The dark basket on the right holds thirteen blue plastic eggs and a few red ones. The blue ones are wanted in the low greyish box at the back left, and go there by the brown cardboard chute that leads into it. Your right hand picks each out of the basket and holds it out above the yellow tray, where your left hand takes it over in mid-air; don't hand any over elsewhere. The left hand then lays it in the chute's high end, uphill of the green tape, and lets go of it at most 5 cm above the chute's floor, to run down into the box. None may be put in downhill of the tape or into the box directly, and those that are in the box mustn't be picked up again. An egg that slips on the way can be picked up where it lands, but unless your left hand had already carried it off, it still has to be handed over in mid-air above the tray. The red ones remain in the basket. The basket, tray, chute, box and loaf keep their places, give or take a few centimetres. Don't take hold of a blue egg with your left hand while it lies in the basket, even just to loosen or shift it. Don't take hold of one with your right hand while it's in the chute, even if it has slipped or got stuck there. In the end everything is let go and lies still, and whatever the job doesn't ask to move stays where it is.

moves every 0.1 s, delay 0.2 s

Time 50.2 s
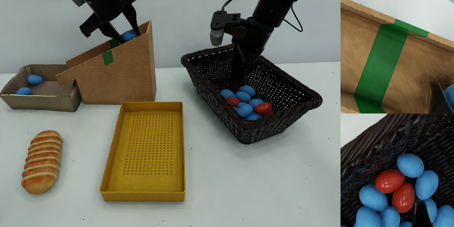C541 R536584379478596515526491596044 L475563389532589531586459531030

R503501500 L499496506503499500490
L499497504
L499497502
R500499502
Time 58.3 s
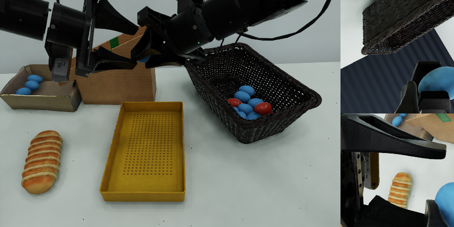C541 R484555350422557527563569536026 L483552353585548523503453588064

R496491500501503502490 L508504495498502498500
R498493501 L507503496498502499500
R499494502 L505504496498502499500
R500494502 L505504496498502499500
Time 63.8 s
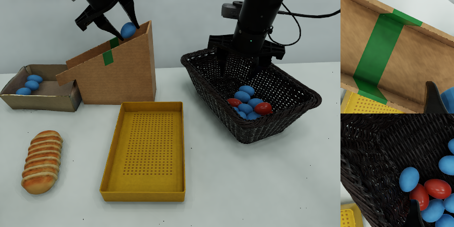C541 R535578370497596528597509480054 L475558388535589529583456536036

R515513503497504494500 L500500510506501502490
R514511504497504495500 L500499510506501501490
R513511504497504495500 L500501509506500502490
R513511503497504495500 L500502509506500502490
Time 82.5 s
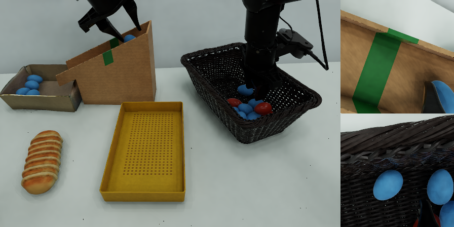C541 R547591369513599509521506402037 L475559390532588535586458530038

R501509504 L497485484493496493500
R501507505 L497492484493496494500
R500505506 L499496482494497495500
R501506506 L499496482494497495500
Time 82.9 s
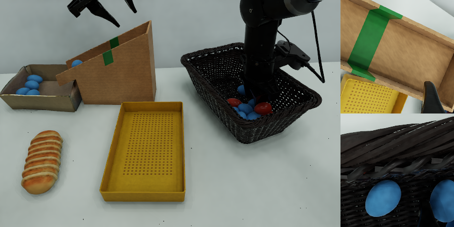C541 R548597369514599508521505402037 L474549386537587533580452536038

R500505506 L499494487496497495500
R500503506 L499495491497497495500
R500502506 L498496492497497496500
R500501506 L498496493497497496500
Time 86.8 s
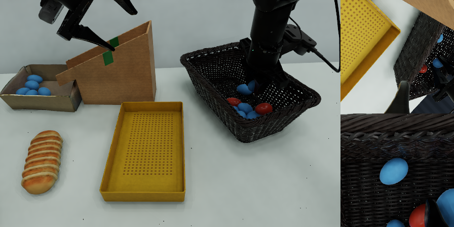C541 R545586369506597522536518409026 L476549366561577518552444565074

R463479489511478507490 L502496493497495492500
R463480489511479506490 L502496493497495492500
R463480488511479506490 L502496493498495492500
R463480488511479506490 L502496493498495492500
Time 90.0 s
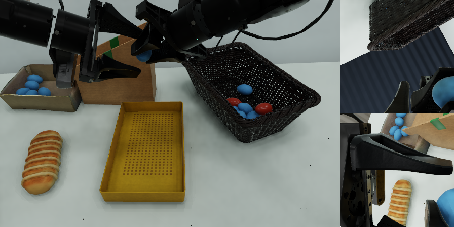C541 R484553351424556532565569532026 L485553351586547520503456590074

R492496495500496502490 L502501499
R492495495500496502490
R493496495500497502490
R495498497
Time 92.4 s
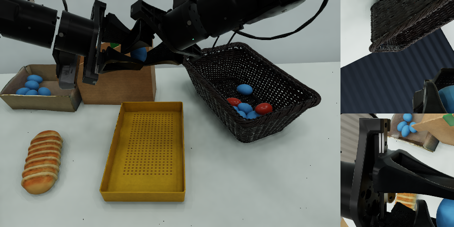C541 R482553349422555529562570535043 L486554351585548520504455589037

R527490495502494493500 L484487520511507513490
R537499499503490488500 L483486527514508516490
R542509502503487485500 L484489529514508517490
R533510503502490487500 L487493523510506513490
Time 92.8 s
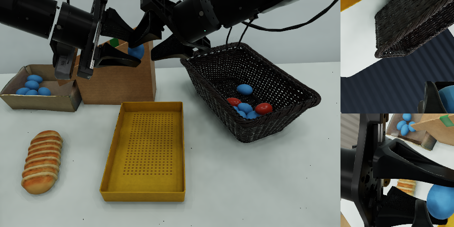C541 R487550348423557528563568538043 L485553353582555517515450585037

R532512506502489487500 L488497523509505513490
R534517508502488485500 L489499525509506514490
R528517506502490487500 L492500521507505511490
R532521508502490486500 L492500522508506512490
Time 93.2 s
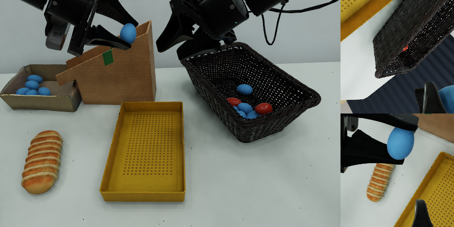C541 R497552350427565521566558547043 L481549360575564519528444578037

R534523510502489485500 L493500523509507514490
R529519509502490487500 L494500519507507511490
R532521510502490486500 L494501519507507512490
R534523511503489485500 L493503521508508514490
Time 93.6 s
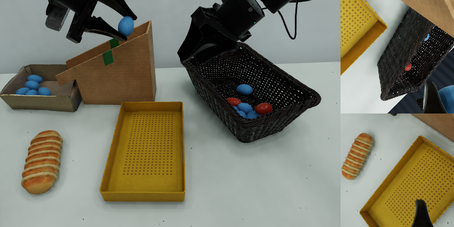C541 R508558352436576514567546559043 L478549369565573522544441568037

R530520509502490487500 L494503518507507512490
R533522510503489486500 L494504520508507513490
R535523512503488485500 L494505522509507514490
R529520510503490487500 L494505519507506511490
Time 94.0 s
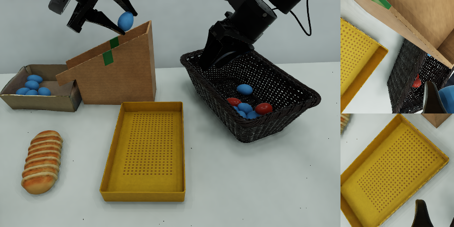C541 R516563355444583510565536566043 L477549375557578523555442559037

R532522511503490486500 L494507519507507512490
R534524512503488485500 L494510522508507514490
R530520511502490487500 L494509518507506512490
R531521511502490486500 L495512516508506512490
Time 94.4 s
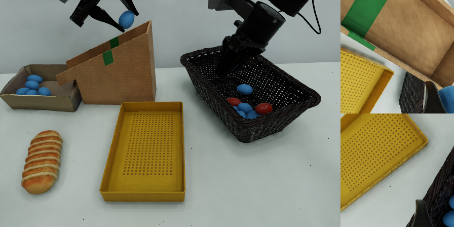C541 R525569358454589506561526575043 L476550382549583527567445549037

R530521510503490487500 L495513515508506512490
R529520510503490487500 L495513515508506512490
R522515507502494491500 L495509512506504508490
R519513507502495492500 L496508510505503506490
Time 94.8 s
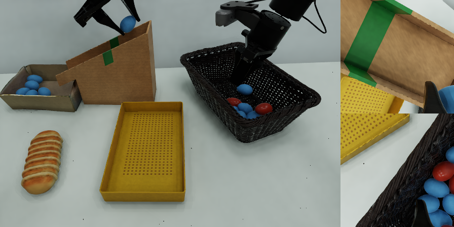C541 R535576362467594504553515583043 L476555387538587530579452539037

R517511507502495492500 L496507509504502504490
R517511507502495492500 L497506509504501503490
R516511506501496493500 L497506508504501503490
R514510505501497494500 L497504507504501502490
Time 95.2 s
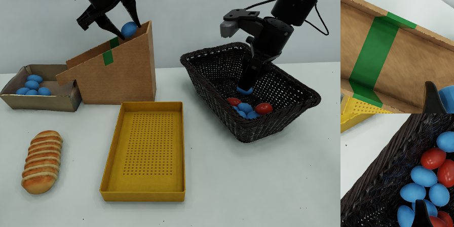C541 R539579364474597504548509587043 L476558389534589531583456534037

R513509505501497495500 L497504507504501502490
R513508505501497495500 L496506506503501502490
R513508505501497495500 L496506506502501502490
R512507505501498495500 L497506505
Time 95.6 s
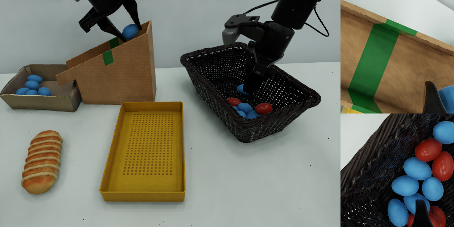C541 R542582365479598504545506589043 L476560390533588533584457532037

R509505504501499496500 L497504504
R507504503 L497501504
R506503502 L497499504
R506503502 L497499504
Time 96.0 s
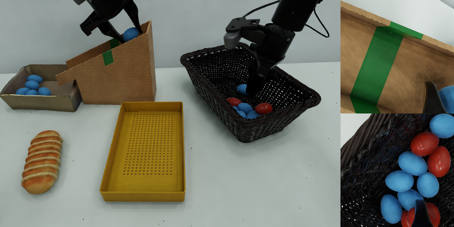C541 R544583366481598504543504590043 L476562390532589533585457532037

R506503502 L496499504
R506502502 L497499504
R505502502 L497499503
R503502501 L497500502
L497500501
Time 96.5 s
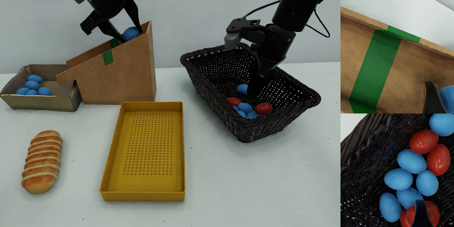C541 R545584366483598504543504590043 L476561391532588534585457531037

L498500501
hold
hold
hold
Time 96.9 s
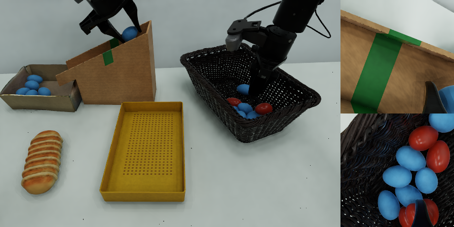C541 R546584366483599504543503590043 L475561391532588534585457531037

hold
R498508501501495500492 L500500499500500500514
R496516502501490500492 L500500499500500500514
R494523503502486499500 L499491497500500500512
R492526503503484499500 L498481494
R492524503503489500500 L497471485497497495500
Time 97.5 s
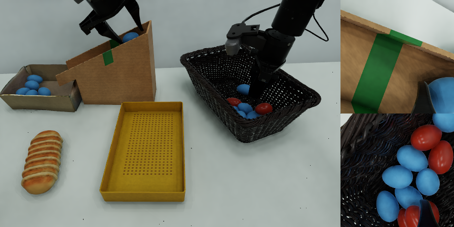C541 R546587366483599503538503592037 L475561391532588534585457531049

R492520503503493500500 L497467479494496492500
R492516503502497500500 L498470477493495490500
R493509503 L501480483494496492500
R494508502 L501487483495497493500
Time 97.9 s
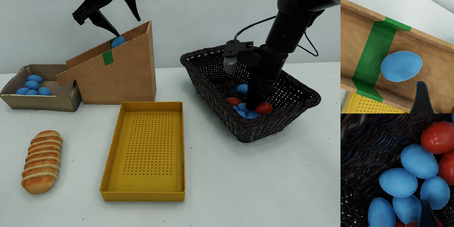C541 R545594366484599503529502596036 L474555388533588534584456532049

R495507502 L503491482495497494500
R495508502 L503491482495498494500
R496507502 L503489486497497494500
R495505502 L502489490498497495500
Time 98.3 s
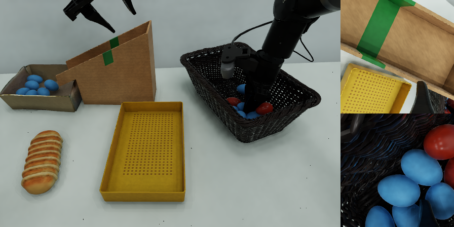C541 R544598367484599503528502596036 L473550382538588529579452539049

R495504502 L502491491498497495500
R495504502 L502492492498498495500
R495504501 L502492491498498495500
R495505501 L502492492498498496500
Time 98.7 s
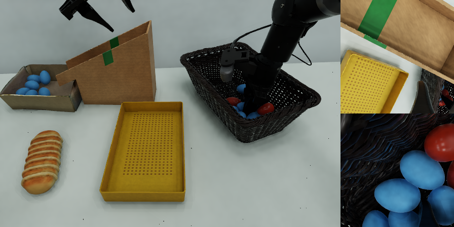C541 R544600367484599503528502596036 L473548379541587528576451542049

R495503501 L502493495499498497500
R495502500 L503494497500498497500
R495501500 L502496498
R495501500 L502496499
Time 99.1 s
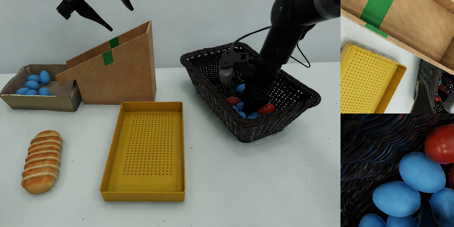C541 R544601367484599503528501596036 L473546377543586527575450543049

R496500500 L502496499
R496500500 L502496499
R496501500 L502497500
R497501500 L501498500
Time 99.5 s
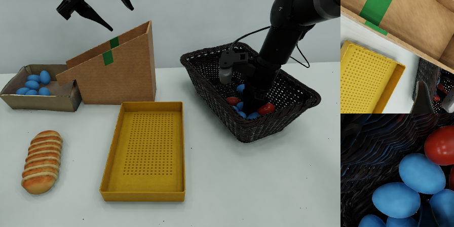C541 R543601367484599504528501596036 L474546376544586527574449544049

hold
hold
hold
hold
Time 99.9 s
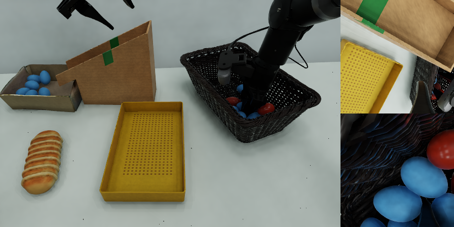C541 R543601367484599504527501596036 L474545376544585528573448544049

R500499500500500501492 L501501495497498497515
R500499500500500500492 L502502491495496493515
R500500500500500500485 L503503487493495490508
R501500500500500500485 L503503487492495489500
R502492500500500500485 L503502487493495489500
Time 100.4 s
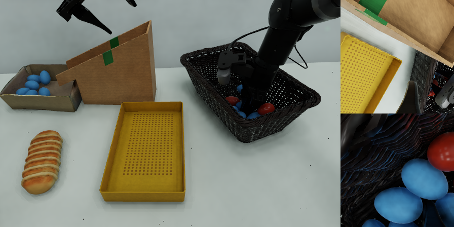C541 R542601367483599504527501596028 L474546374547584526569446548063

R503484499500500500492 L503501487493495489500
R502470498499503503492 L504501487493495489500
R501457497498506506492 L504501487493495490500
R502465496497506506490 L503501491496497493500
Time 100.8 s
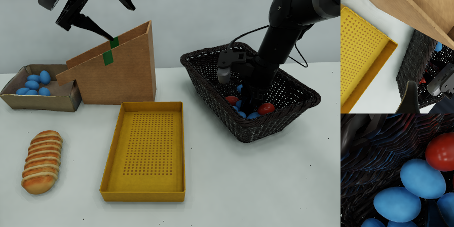C541 R542601367483598504527501596026 L475547370555581522559444557063

R494466493495509509490 L503501491496497493500
R486467489494513512490 L504502490495497492500
R487474489494511510490 L503501492496498493500
R480473489494512512490 L503502491496498493500
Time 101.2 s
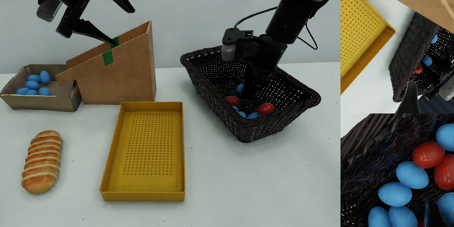C541 R541588368476597505533504594026 L476547366562576520549443566063

R475473488494514513490 L503501490495497492500
R479479489494512511490 L503501491496498493500
R474478489494512512490 L503501491496497492500
R469477488494513514490 L504502489495497492500
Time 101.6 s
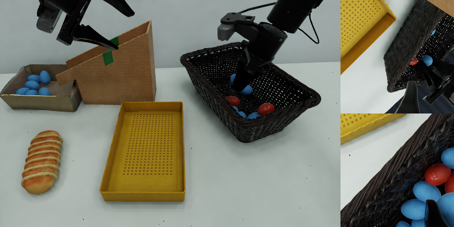C541 R534581365464593504545514588025 L477548363567572519541443571063

R474481489496511511490 L504501491496498493500
R470480490496512512490 L504501491496498493500
R467479491496514513490 L504501490495497492500
R473483493496511511490 L504501491496498493500
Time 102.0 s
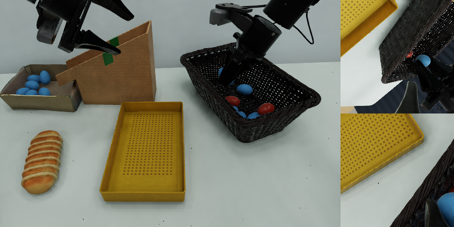C541 R526575361453588504554525581025 L478549360572567519533444576063

R470481492496512512490 L505502491496497492500
R467480490496513514490 L505502489495497491500
R474483492496512511490 L504502491496498493500
R470482492496512512490 L505502491496498492500
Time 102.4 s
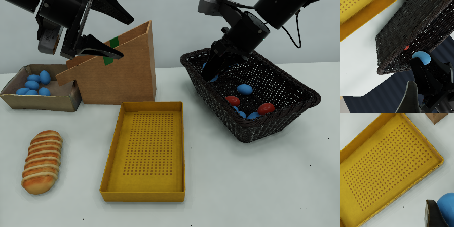C541 R516571358443582507560536572025 L479549357576562519524446580063

R466480491496514513490 L506501490495498491500
R473483492497511511490 L506501491496498493500
R470481492496512512490 L507501490495498492500
R468479491496513514490 L509501489495498491500
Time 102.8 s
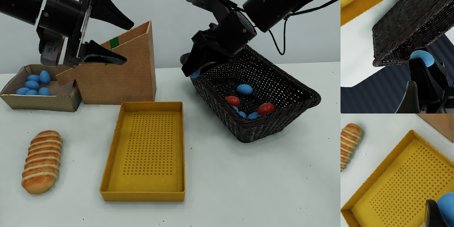C541 R506566356435575512564546561025 L480551355580557520515449585063

R475483493496511511490 L508501491496499492500
R474482492497511512490 L509501492497500492500
R474482493497511511490 L511501492497500493500
R475482492497511511490 L511503491496501493500
